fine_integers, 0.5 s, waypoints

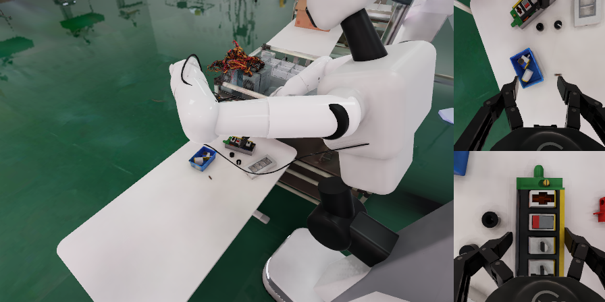R 526 -67 47, 42 18 -89, 39 -92 0, 76. L 484 194 305, 22 -36 -91, -93 20 -30, 59. Camera -136 689 997, 50 -49 -71, -69 -72 0
52605,-6651,4702,-29086,-5852,-7019,7552,48402,19418,30515,18424,-23904,6651,5947

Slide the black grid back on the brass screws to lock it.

52297,-6024,4688,-29070,-5862,-6996,7623,48388,19408,30505,18449,-23899,6652,5977
